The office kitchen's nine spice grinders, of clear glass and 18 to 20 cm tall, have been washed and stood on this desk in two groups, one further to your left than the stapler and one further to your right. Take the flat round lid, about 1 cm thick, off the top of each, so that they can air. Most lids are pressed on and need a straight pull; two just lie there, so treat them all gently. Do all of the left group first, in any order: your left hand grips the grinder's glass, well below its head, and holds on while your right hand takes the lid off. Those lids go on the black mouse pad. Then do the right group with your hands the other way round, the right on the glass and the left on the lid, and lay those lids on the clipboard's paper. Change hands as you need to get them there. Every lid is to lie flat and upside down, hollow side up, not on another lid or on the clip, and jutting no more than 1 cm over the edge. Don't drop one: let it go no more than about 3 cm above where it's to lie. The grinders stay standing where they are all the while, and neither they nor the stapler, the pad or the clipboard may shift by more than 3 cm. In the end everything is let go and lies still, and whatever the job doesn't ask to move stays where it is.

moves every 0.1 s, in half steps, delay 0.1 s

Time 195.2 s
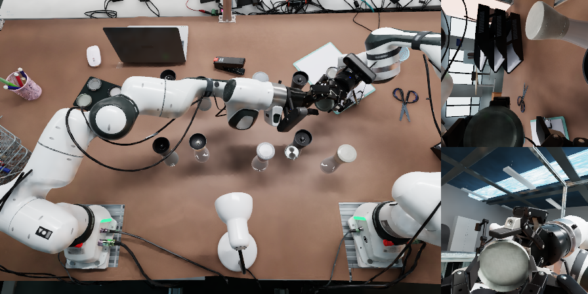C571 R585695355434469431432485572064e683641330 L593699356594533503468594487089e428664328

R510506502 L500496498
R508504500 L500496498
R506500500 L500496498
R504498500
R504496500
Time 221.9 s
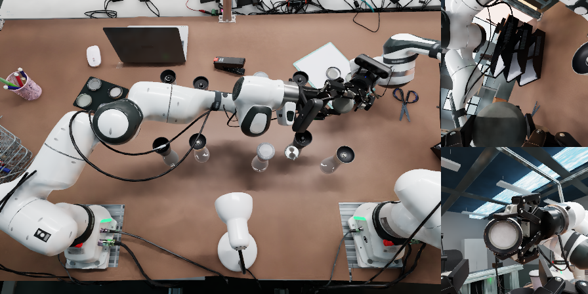C571 R602695357435462434426510567089e695650325 L602688351597524498477591464065e433664324

R516468500 L502508502
R514476500 L502506504
R510486502
R506492500 L502496502
L502494502
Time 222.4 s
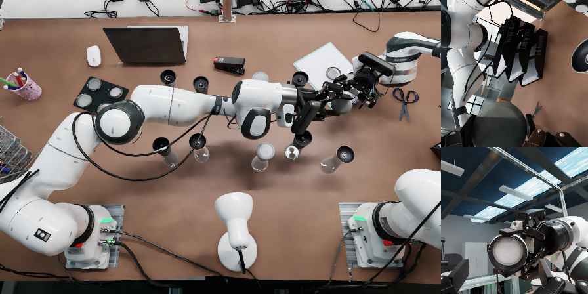C571 R604691357437459434426508566089e696649324 L602689351598522499479591464065e433667324

L502496498
R496502498 L500498498
R496502498
R496502498
R496502498
R496502498
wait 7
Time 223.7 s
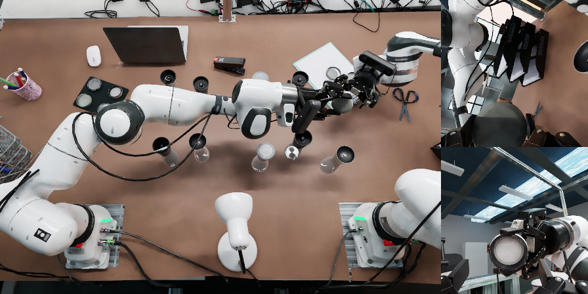C571 R604690357437459434425508566089e696649324 L602688351598521499480591465065e433667324

hold
hold
hold
R490496492
R480490483
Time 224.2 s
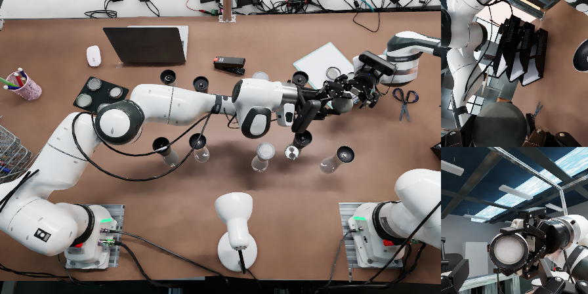C571 R604690357437459434425509566089e695648324 L602689351598522499479591465065e433666324

R467480471
R457474463
R457472461
R463474463
R475480473
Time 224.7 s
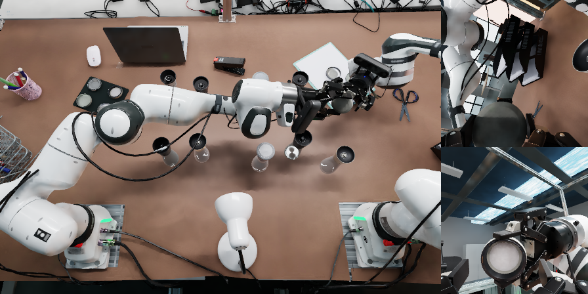C571 R598688353437458434425510565089e694645323 L602689351598522499479591465065e433666324

R487484482
R494488490
R500490496504504504500
R502490498504504504500
R504492500504504504500
